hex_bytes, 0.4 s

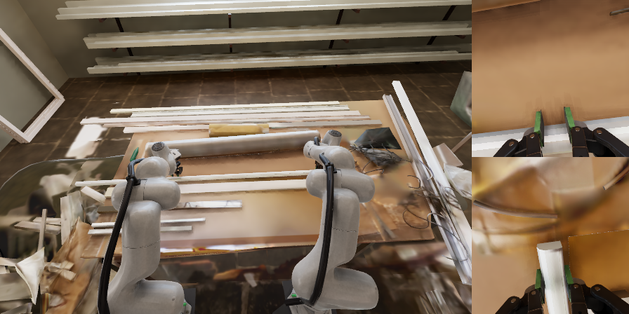R 505 1120 822, 0 100 0, 3 0 -100, 30. L -425 1128 814, -1 99 17, 100 0 4, 31. Camera 1145, -2 76 65, 100 2 0

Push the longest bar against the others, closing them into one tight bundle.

8029FD7B4800800800FF56087FE7AC80E74480BA3D
